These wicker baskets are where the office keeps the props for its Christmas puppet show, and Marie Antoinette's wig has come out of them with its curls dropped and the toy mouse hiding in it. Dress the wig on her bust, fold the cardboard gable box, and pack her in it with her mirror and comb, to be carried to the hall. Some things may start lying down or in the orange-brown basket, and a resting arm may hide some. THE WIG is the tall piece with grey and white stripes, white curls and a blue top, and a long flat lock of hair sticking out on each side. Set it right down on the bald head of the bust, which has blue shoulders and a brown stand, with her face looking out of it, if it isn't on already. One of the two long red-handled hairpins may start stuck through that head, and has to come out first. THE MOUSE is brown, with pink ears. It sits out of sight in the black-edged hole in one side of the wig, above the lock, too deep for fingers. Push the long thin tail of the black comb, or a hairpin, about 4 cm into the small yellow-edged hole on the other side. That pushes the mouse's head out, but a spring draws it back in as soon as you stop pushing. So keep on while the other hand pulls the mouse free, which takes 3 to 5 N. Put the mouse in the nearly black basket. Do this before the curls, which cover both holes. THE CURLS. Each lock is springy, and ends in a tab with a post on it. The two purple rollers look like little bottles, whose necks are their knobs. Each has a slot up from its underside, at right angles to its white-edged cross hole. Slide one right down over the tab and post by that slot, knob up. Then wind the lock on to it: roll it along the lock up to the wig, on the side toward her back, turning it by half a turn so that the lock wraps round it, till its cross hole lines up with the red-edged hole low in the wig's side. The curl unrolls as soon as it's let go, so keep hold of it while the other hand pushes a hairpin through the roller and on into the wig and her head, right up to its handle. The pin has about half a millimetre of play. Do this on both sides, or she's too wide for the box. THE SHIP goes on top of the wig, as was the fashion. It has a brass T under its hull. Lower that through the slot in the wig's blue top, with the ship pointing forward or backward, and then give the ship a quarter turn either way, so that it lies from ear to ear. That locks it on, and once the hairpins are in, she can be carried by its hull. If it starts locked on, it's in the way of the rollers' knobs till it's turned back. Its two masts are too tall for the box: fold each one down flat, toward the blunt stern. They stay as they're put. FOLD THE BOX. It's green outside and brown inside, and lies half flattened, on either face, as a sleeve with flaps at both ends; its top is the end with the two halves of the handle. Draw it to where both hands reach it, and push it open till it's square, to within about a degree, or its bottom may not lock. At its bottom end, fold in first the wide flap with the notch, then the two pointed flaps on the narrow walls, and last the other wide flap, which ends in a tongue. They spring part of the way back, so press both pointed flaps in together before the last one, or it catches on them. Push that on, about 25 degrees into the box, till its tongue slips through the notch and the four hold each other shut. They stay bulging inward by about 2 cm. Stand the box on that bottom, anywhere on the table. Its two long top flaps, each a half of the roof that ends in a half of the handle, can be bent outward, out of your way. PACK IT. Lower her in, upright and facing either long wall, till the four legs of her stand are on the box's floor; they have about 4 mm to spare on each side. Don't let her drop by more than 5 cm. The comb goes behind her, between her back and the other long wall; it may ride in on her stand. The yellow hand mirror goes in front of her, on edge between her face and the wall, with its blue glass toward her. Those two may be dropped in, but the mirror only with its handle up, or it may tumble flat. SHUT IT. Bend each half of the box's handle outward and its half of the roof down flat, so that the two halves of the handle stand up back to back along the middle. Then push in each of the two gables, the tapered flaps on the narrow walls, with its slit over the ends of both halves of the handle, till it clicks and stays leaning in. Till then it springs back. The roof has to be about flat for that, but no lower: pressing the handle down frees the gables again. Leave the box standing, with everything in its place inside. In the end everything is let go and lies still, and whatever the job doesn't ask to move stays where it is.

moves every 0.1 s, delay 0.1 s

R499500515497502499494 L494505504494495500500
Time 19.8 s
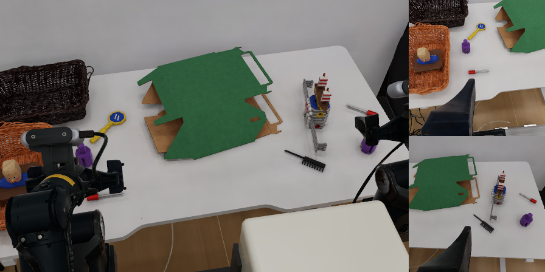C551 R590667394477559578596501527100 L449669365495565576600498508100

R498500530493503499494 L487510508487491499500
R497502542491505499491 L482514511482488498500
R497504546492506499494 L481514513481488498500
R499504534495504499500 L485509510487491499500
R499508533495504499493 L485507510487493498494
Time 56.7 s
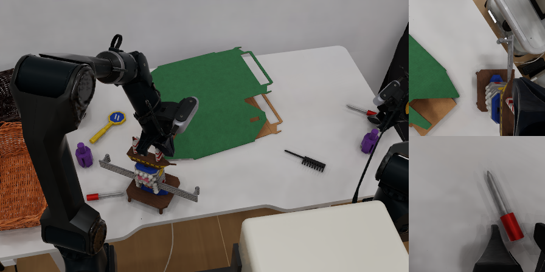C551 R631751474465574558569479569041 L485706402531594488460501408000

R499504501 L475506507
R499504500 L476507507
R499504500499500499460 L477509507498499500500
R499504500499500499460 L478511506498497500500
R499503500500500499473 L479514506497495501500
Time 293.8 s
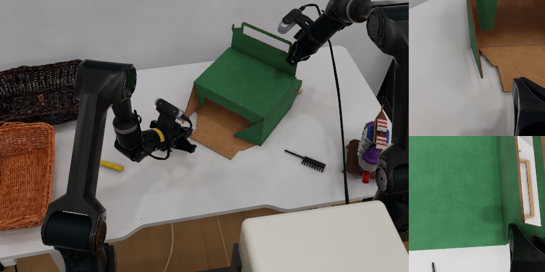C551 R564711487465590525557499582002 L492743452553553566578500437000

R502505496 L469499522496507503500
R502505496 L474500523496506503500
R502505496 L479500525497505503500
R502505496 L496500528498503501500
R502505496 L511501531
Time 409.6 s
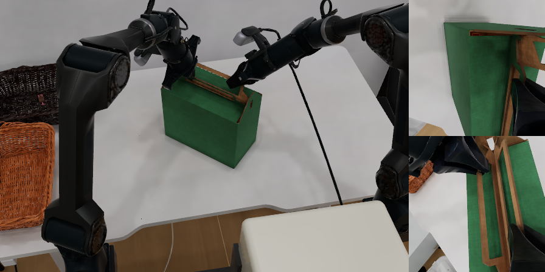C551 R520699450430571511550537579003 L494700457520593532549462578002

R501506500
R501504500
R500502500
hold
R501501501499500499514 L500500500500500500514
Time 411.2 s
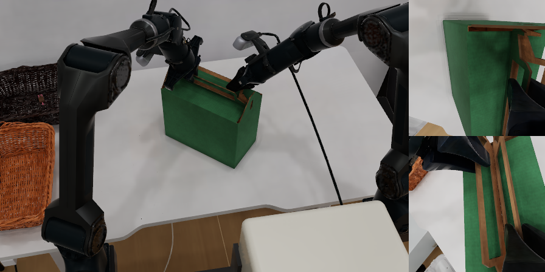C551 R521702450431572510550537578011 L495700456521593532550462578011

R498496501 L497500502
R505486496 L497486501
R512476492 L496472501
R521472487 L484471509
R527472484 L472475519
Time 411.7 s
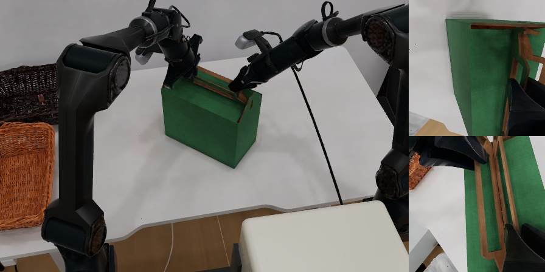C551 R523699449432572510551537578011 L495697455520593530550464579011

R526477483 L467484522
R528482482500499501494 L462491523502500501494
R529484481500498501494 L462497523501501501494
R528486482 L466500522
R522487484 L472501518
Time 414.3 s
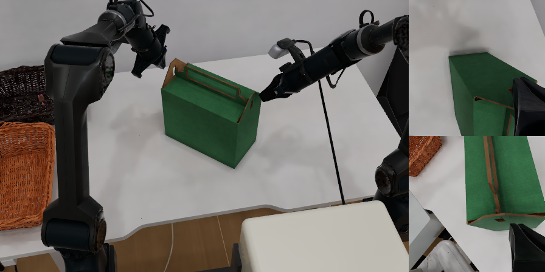C551 R539698439431572510550537579000 L475700467521592532549462578000

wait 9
R493499503 L506500495
R488498507 L511500491
R484498510 L515499488
R482499511 L516495488
R484500510 L514492491
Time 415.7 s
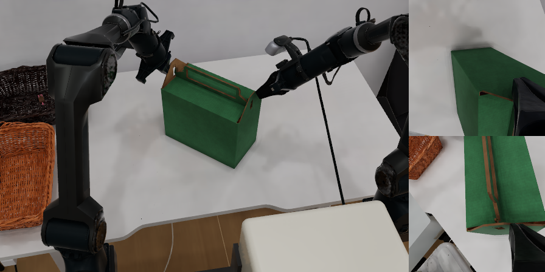C551 R537698441430571510550538578000 L479702464521593531549463579000

R486501509 L512493493
R488501509 L512493493
R488501509 L512494493
R492501506 L509494495
R495501504 L505494497
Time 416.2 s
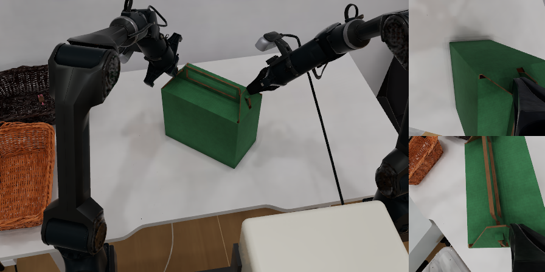C551 R531698444430571510550538578000 L483702461521592532549462578000

R498502502 L504495497
R498502502 L503496497
R499502502 L503496497
R499502502 L503496497
R506501497 L496495502
R514500493 L488494507
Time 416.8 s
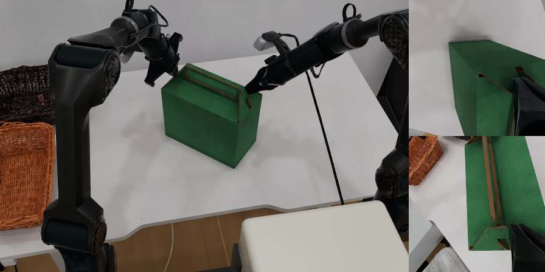C551 R531698445430571510550538578000 L483702461521592532549462578000

R520498488501499499514 L482491510500501501514
R522495486501499499508 L478489513499500501509
R521490485501499499524 L477487513499500500525
R519486485501499499519 L479485512499500500518
R518484485501499499533 L480483510500500500531
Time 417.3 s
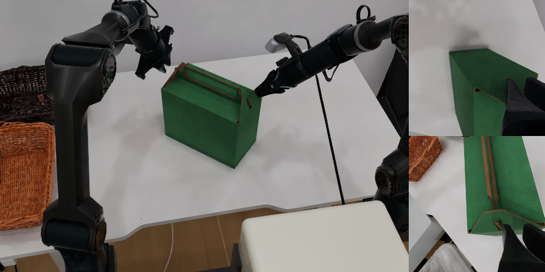C551 R538696441431571511550537578020 L477699466520592532549462578022

R518484485500499499523 L481482510500500500522
R518484484499499499533 L481482510500501500532
R519485484499499499522 L481482510499501500522
R513490488499499500512 L486487506499500500511
R507496492 L492492502
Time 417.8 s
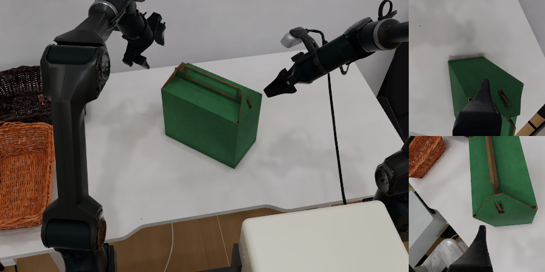C551 R545689437431571511550537578068 L470693470520592533549462578068

R503500495 L497496500
R501500496 L498498500
R501500496 L498497500
R501500496 L498497500
R501500496 L498496500
R501500496 L498496501
R501500496 L498496500
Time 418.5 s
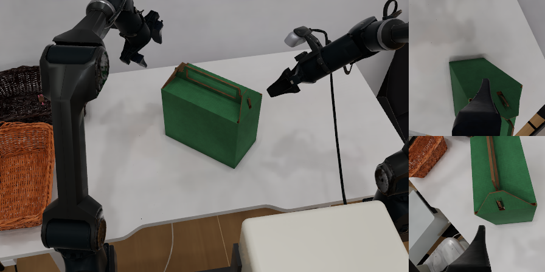C551 R546688436430571510550537578069 L469692471520593532549462578069

R501501497 L498496500
L498496500
L498496500
L498496500
L498497501
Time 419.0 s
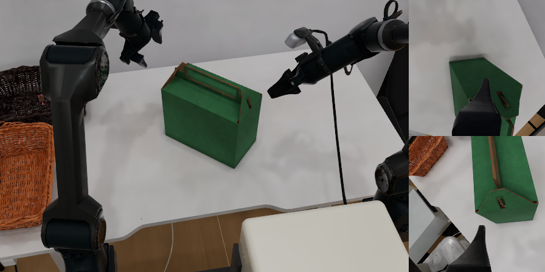C551 R546688435431571510549537579069 L469692470520593532549462579069

L498497501
hold
hold
hold
hold
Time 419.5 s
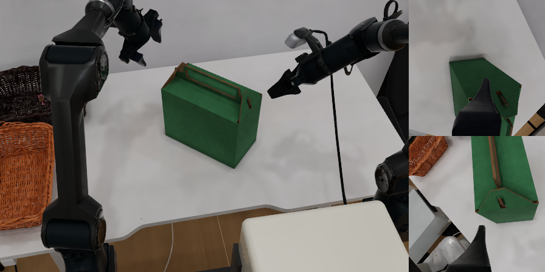C551 R546688435431571510549537579069 L469691471520593532549462579069

hold
hold
hold
hold
hold
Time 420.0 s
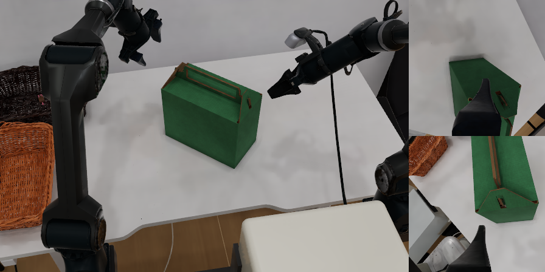C551 R546688435431571510549537579069 L468691471520593532549462579069

hold
hold
hold
hold
hold
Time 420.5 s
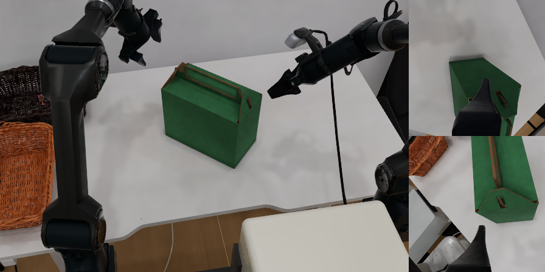C551 R546688435431571510549537579069 L468691471520593532549462579069

done
